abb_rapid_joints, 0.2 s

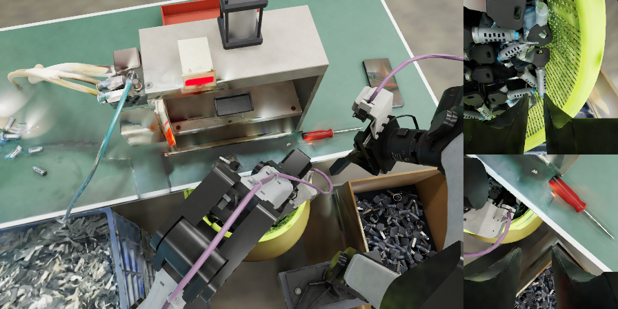R joints -41 77 55 -60 -44 -77, 238 -272 135, 54 45 -71, 64 -77 0, 32. L joints -55 122 64 -30 9 16, 167 -74 -68, -11 -11 -99, -94 -32 14, 15. Camera 58 26 729, 36 -8 -93, -22 -98 0
T_ROB_R: MoveAbsJ [-40.6,76.5,55.2,-60.1,-44.2,-77.0], vmax, fine, tool0;
T_ROB_R: g_MoveTo 32.4;
T_ROB_L: MoveAbsJ [-54.6,121.9,63.8,-30.3,8.6,16.1], vmax, fine, tool0;
T_ROB_L: g_MoveTo 15.4;

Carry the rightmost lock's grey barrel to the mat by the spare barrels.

T_ROB_R: g_MoveTo 33.3;
T_ROB_L: MoveAbsJ [-55.1,122.9,64.1,-29.8,7.8,16.1], vmax, fine, tool0;
T_ROB_L: g_MoveTo 14.4;
